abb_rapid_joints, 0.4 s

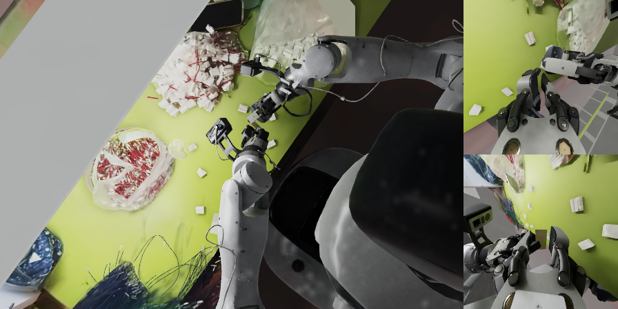R joints -85 -48 66 -109 8 20 44, 344 -86 86, 30 76 -58, -12 -57 -81, 35. L joints 59 -65 -31 -107 13 41 -41, 316 -62 88, 21 -60 -77, -16 -80 58, 1. Camera 296 98 1210, 4 -6 -100, -84 -54 0
T_ROB_R: MoveAbsJ [-84.9,-47.9,65.9,-108.7,7.8,20.4,43.6], vmax, fine, tool0;
T_ROB_R: g_MoveTo 35.1;
T_ROB_L: MoveAbsJ [58.9,-65.0,-30.8,-107.4,13.2,41.1,-40.9], vmax, fine, tool0;
T_ROB_L: g_MoveTo 1.1;

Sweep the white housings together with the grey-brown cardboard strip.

T_ROB_R: MoveAbsJ [-89.8,-37.9,73.7,-114.6,11.7,18.5,47.8], vmax, fine, tool0;
T_ROB_R: g_MoveTo 36.3;
T_ROB_L: MoveAbsJ [56.3,-72.7,-26.5,-101.8,17.1,46.9,-39.7], vmax, fine, tool0;
T_ROB_L: g_MoveTo 0.0;
